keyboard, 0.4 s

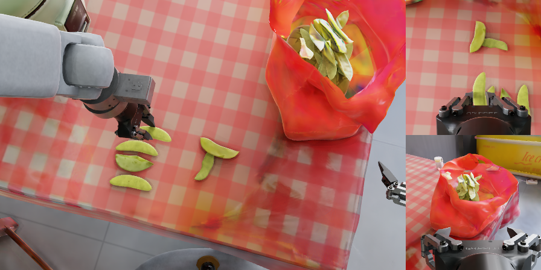R 351 844 205, -22 58 79, 96 1 26, 102. L -103 970 280, 27 96 -6, -18 -1 -98, 24. Camera 1021, 0 96 27, 100 0 0

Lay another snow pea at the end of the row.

L> a13 f12 w8 i1 j1 x2
